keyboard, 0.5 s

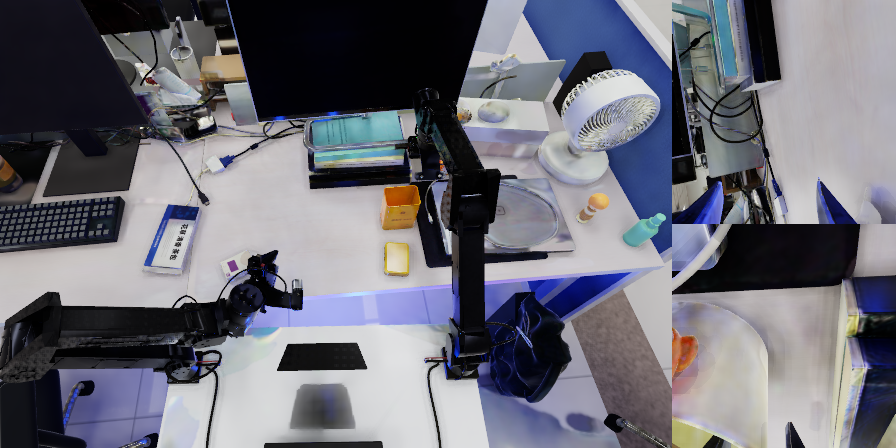R 233 842 725, 14 94 31, -99 13 5, 24. L -156 805 385, 31 33 89, -9 94 -32, 46. Camera 914, -2 86 51, 100 2 0

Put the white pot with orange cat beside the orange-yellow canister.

R> f4 w1 x24 L> x1
